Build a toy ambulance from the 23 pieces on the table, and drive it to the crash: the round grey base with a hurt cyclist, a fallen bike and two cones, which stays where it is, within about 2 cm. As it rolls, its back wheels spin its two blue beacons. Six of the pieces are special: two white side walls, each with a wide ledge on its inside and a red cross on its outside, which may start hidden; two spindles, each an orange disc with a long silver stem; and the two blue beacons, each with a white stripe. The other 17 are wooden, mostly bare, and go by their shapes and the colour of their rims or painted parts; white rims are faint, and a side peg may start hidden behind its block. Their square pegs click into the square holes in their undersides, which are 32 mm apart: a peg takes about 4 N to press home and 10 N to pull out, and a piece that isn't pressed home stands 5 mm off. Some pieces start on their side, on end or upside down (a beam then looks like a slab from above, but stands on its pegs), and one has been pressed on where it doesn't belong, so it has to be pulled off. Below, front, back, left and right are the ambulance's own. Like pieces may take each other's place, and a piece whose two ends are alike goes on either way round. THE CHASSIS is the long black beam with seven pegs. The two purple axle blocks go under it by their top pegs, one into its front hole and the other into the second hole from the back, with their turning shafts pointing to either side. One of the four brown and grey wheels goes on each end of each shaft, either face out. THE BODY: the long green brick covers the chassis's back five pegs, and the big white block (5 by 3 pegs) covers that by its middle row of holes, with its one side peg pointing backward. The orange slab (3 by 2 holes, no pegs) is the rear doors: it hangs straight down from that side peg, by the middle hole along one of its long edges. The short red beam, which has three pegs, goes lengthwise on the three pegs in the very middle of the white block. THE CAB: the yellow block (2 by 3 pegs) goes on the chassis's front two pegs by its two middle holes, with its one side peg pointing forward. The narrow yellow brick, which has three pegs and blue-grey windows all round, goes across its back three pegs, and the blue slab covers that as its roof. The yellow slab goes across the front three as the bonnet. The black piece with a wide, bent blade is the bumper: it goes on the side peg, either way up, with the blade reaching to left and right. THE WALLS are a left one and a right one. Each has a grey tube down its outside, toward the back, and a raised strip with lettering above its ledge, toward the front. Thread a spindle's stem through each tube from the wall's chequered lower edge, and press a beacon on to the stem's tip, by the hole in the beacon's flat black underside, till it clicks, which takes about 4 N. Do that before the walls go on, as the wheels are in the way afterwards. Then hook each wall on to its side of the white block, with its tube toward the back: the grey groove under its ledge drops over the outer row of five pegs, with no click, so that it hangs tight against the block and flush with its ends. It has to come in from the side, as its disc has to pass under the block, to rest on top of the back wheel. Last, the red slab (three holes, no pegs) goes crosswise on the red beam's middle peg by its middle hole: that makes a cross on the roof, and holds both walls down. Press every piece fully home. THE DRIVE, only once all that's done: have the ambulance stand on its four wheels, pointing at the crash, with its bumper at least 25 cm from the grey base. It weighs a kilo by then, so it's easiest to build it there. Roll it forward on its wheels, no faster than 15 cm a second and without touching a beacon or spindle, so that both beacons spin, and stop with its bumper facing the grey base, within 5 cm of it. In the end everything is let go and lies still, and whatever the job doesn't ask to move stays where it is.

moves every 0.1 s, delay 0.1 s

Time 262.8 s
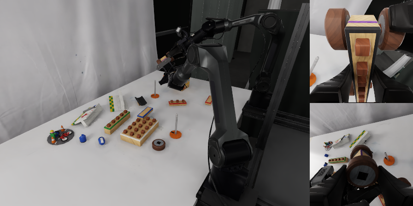C528 R520565491419558495531551580051 L525581492500510600581441505031

R502502499
hold
hold
hold
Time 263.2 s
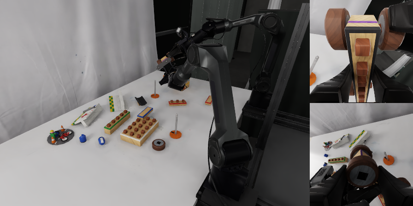C528 R521565491419558495532550580051 L525581492500510600581441505031

hold
R497504499 L503493501502501501490
R495508499499499499490 L508488502504502502490
R495510498 L513483503505504503490
R495512498499499498490 L517477503507505504490
R495513497498499497490 L522472504508507505490
R496515497498499497490 L526467504510508506490
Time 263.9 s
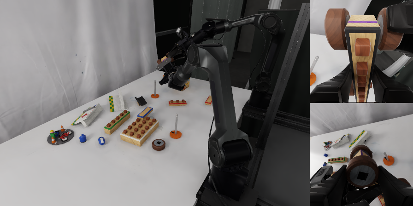C528 R520566491419558495531550581051 L525581492501510600581442505031

R496514497498499497490 L525468504510508505490
R496513497498499497490 L523468504510507505490
R496512497498499497490 L523468504510507505490
R496512496498499497490 L523468504510507506490
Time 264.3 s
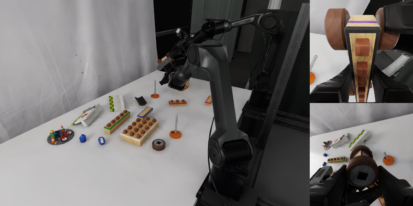C528 R520566491419559495531550581051 L526581492501510599581441505031

R496512496498499497490 L523468504510507506490
R496512497498499497490 L523468504510507506490
R497510498498500498490 L515476503508504504490
R497507499 L510481502506503503490
R497506500498500499490 L506485502505502503490
R497505501 L503487501504501502490
R497504501 L502488501504501502490
R497504501499500499490 L500491501503500501490
R498503501 L498493501
R498502501 L497495500502499501490
R498501501499500500490 L495497500501498500490
R498500502 L493499499
R498500502 L493500499500498500490
R498500502 L493499499
R498500501 L493500499
R498500501 L493500499
R497500501 L493499499
R498500501 L493500499
R498500501 L493500499
R498500501 L494500499
R498500501 L494500499
L495500500
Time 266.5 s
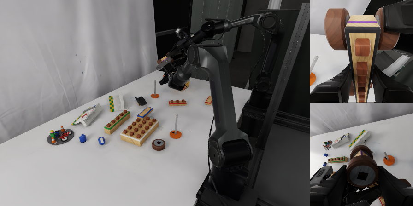C528 R520566491419559494531551581051 L525581492501510600581442505031

L497500500
L497500500
L497500500
L498500500
L498500500
L498500500
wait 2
R500500500500501500519
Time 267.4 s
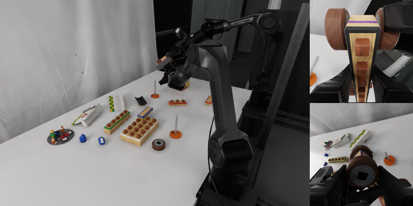C528 R520566491419559494531551580051 L525581492501510600581442505031

R500501500500501500519
R500501500500501500516
L500503499
L500504499
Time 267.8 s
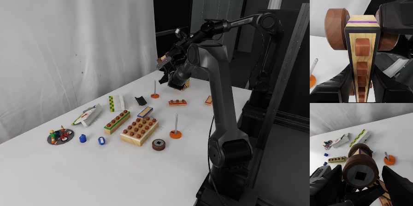C528 R519567491419559494531551580069 L525580492501509600582443505031

L500504499
L499504499
L499504499
R501498501 L500504499
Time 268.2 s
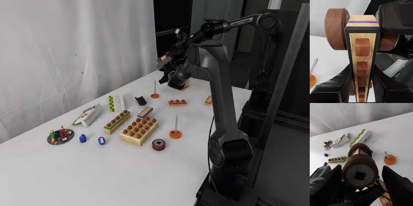C528 R520567491419559494532551580069 L525580492501509600582443505031

R501498501 L500504499
R500498500 L500504499
R512490501 L500503500
R523482502500499500500
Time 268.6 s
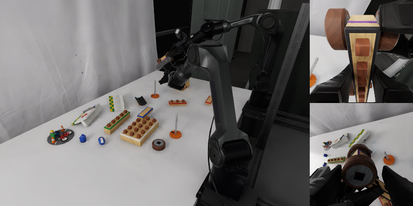C528 R520567491419559495532551580069 L525580492501509600582442505031

R528479489502494499500 L488498495498496502490
R529480478503489498500 L475495490497493505490
R520489478503490498500 L477495491497493505490
R511498475503488497500 L468493487496491507490
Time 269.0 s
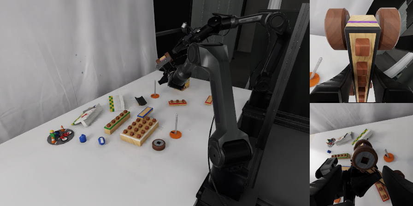C528 R528559487419559491526549583069 L521580490496511599582444509031

R502504471505486497500 L463492483495489508490
R500506467506484497500 L459492480494488509490
R498506466507484497500 L457492477493488508490
R496507468507484497500 L458492475493488508490
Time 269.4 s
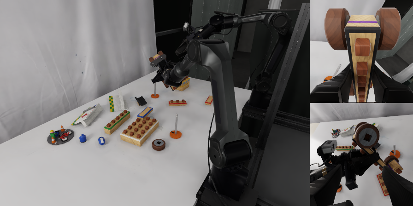C528 R529560478423561483515544589069 L510577485484516598584451522031

R495508468507484497500 L458493474492488508490
R493509469507483496500 L460494472491488508490
R493510469507483496500 L461494470491488507490
R493510469507483497500 L461494468491489507490
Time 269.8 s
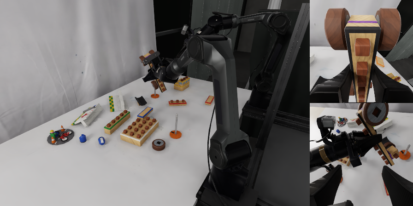C528 R528562469427565476503537593069 L500575478472521594584458534031

R493512469507483497500 L463495466490489507490
R493513469507483497500 L465495465489489506490
R493514469507484497500 L467496464489490506490
R493515469507484497500 L469497462489490505490
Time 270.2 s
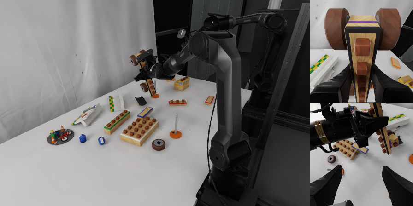C528 R526567458435569468486530594069 L487572466459529586581468549031

R493516469507484497500 L470497460489491504490
R492516469507483497500 L472498459488491504490
R492517468507483497500 L475498458488492503490
R492518468507483497500 L478499457487492503490
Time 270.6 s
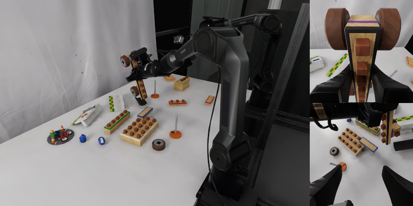C528 R523572447443573463471524593069 L479571453449536578576477560031

R493519468507483497500 L480500456487493502490
R493520468507484497500 L483501454487493501490
R493520468507484498500 L486502453487494500490
R492520468507484498500 L488502453487494501490
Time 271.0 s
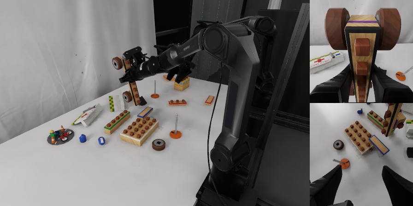C528 R521579437451578460456518588069 L473570439443545569571484569031

R494514478505488498500 L492502467489497501490
R495515477505488498500 L495502466489498500490
R494518474505486499500 L498502462489499500490
R492521468506484499500 L499503455488499499490
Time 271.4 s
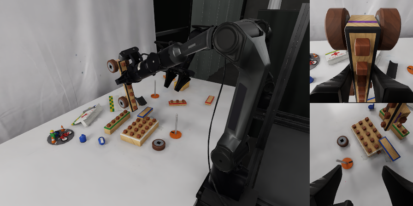C528 R519583430457580459446514583069 L472570430440551562568491573031

R492523464506483499500 L504504453488500497490
R492524464506483499500 L509504454489502496490
R493524464506483499500 L512504455489502495490
R492524464506483499500 L517504458490504495490
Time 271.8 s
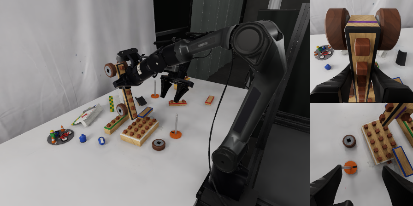C528 R517592417466583457431509572069 L474569413442560556568498574031

R492523463506483500500 L521505460491505495490
R492524463506483500500 L525505461491506494490
R495517475504488500500 L518505474493505496490
R499509488502493499500 L510504487495504497490
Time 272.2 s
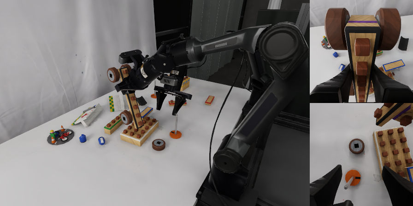C528 R514600406473586456420505560069 L480569401447566553571500571031

R500503497501497499500 L504504495497502498490
L502503497
L501502498
L501502498
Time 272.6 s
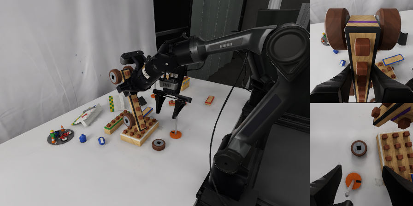C528 R514600405473586456419504558069 L481570400449568553571500570031

hold
hold
hold
hold
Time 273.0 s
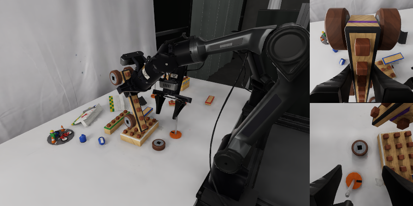C528 R514600405475586456418505557069 L481571400449569552571499570031

hold
R496509492501497501500 L512499492499504500490
R492518483501494502500 L525498484499508499490
R490525476502492502500 L534499479499511498490
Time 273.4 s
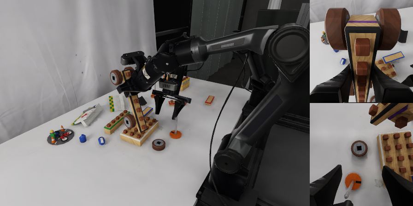C528 R512602404475586456417504556069 L483569397450569553574502568031

R490528472502492502500 L540501479499512496490
R490526472502492503500 L539502481499512496490
R491522475502492503500 L536502483499511496490
R493517481501494502500 L529503488500509496490
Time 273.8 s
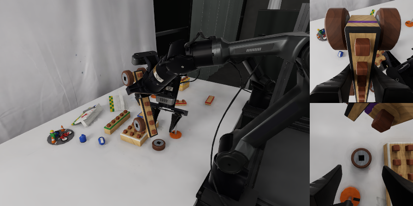C528 R509612395477587456412501548069 L494568390458571557582502558031

R496509489501497501500 L526502493501508497490
R499503494 L523502498502507498490
R501499497 L521501501503507499490
R501498498 L518501502503506498490
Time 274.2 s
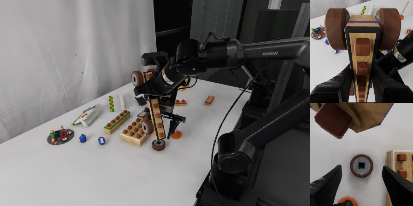C528 R508615393478587456411500545069 L501568387463571560586502551031

R501499498 L516501502503505498490
R501499498 L514501502503504498490
R501499498 L514502502503504498490
R501499498 L514502502503504497490
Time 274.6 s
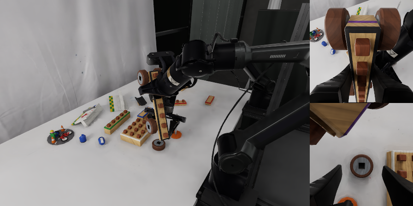C528 R508615393478587456411500545069 L504567386465569563588503547031

L513502503503504497490
L510502503502503497490
L507502504502502497490
L505503503502501497490
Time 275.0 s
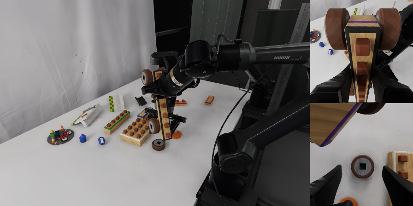C528 R508615392478587456411500545069 L507567386466569564590502544031

L504503503502500497490
L504503503502500497490
L504503504502500497490
L504502503502501498490
L503501502
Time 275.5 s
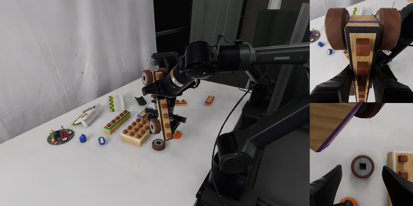C528 R508615392478587456411500545069 L507567387467569565590501544031

L502501502
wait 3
R498507499
R496514498
R495519497
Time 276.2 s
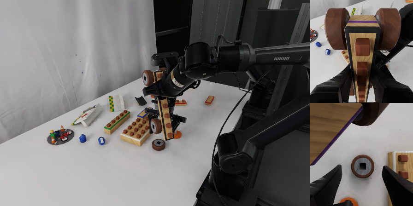C528 R508615392478587456411500545069 L508567387468569565590500544031

R495521497
R496519497
R497512497
R497510496
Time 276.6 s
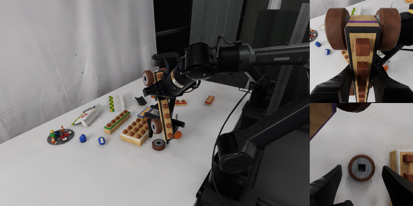C528 R507620392478588457411500546069 L508568387469569566590499544031

R498511496
R498513495
R498516495
R499518495
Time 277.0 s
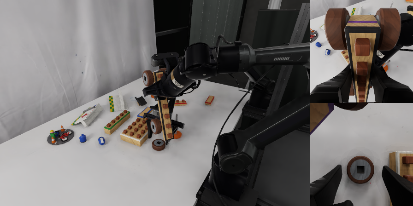C528 R506621392477587456411499545069 L508568387468569565590501544031

R500518496
R501517497
R501516498 L501498501
R502516499 L501498501
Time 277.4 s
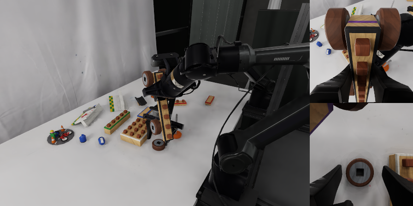C528 R506621391476586456411498545069 L507568386468569565590501544031

R502516499 L501498501
R502516499 L501498501
R503515501 L501498502
R503514502 L501498502
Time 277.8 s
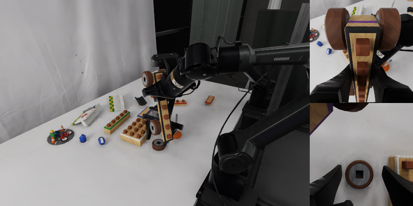C528 R505621390475586455411498545069 L507568386467569564590501544031

R503514502 L500498501
R503514502 L500498501
R503514502 L500498501
R503514502 L500498501
R503514502 L500498501
R504498505500501498500 L500498501
R504482507
R507477510
R509472512
R507477510 L500504498
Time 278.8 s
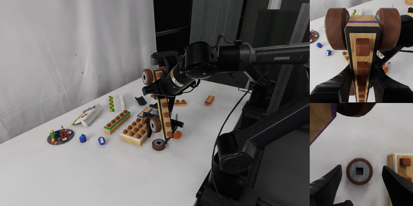C528 R506619392477586455411500546069 L507566387468567566590499544031

R504482507 L500507496497500501490
R501486505 L499507496497500501490
R501489505 L499507496497500501490
R501490505 L499506497497500501490
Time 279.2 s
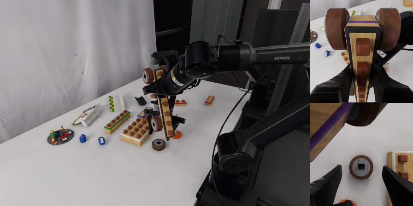C528 R508616393477587455411500545069 L508566388469568567590498544031

R501490505 L499504497
R500491504 L498501498
R500495504 L498500499
R500499503
